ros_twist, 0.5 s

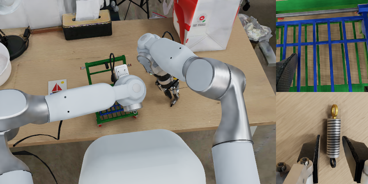R 629 -225 20, -5 -34 -94, -60 -74 30, 24. L 624 1 72, 57 11 -81, 16 -99 -2, 80. Camera -122 22 1037, 62 -8 -78, -13 -99 0

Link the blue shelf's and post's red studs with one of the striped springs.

right_twist: {linear: {x: 0.001, y: -0.002, z: -0.002}, angular: {x: 0.01, y: 0.00, z: -0.01}}
right_gripper: {position: 0.000}
left_twist: {linear: {x: 0.000, y: 0.000, z: 0.000}, angular: {x: 0.00, y: 0.00, z: 0.00}}
left_gripper: {position: 0.040}
